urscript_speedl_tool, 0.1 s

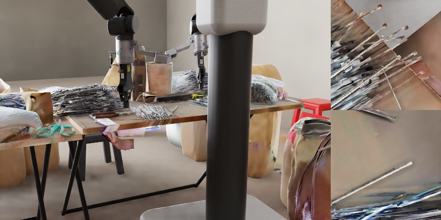R 141 214 1502, 2 90 -43, -4 43 90, 0. L -132 237 1259, -1 100 -1, -29 -1 -96, 7. Camera 284, 0 20 98, 100 1 0

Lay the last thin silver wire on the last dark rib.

speedl(in_tool([0.000, 0.000, 0.000, 0.00, 0.00, 0.00]), a=5) # right
rq_move(255) # right
speedl(in_tool([-0.046, 0.060, 0.013, 0.01, 0.01, -0.58]), a=5) # left
rq_move(233) # left
